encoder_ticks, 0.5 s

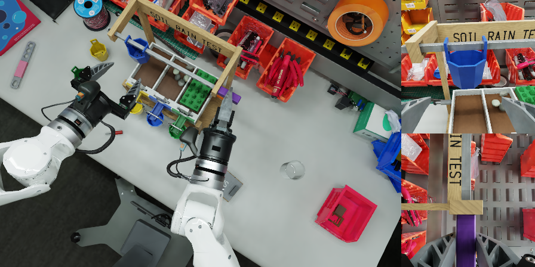R joints -19 -50 20 -96 -22 39 11, 699 -73 290, 97 23 0, 0 0 100, 18. L joints -52 -46 55 -111 -131 -6 36, 635 187 253, 93 -6 -36, -8 -100 -4, 74. Camera 488 -102 921, 16 8 -98, 47 -88 0
1835,1477,2274,956,1796,2486,2169,18,1452,1523,2679,786,562,1983,2462,74

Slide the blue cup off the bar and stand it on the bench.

1835,1477,2274,956,1796,2486,2169,0,1490,1494,2657,788,570,1887,2518,74
